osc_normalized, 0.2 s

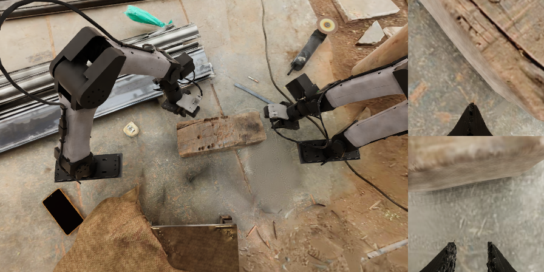R 129 -262 66, -7 36 -93, 99 -5 -10, 27. L 187 96 76, -39 -22 -90, -79 58 20, 0. Camera -88 65 828, 24 -6 -97, -8 -100 4

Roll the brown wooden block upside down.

[-0.032, 0.013, -0.007, 0.007, 0.001, 0.018, 0.40, -0.019, -0.008, -0.014, -0.011, -0.002, -0.024, 1.00]
